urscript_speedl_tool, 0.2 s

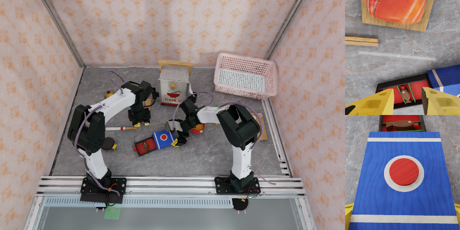R -3 912 405, -72 64 -26, -33 0 94, 78. L -145 849 445, 5 100 -8, 99 -4 16, 27. Camera 939, 1 86 50, 100 -1 0

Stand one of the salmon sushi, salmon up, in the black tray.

speedl(in_tool([0.000, 0.000, 0.000, 0.00, 0.00, 0.00]), a=5) # right
rq_move(66) # right
speedl(in_tool([0.134, -0.008, -0.029, 0.04, 0.21, 0.37]), a=5) # left
rq_move(178) # left
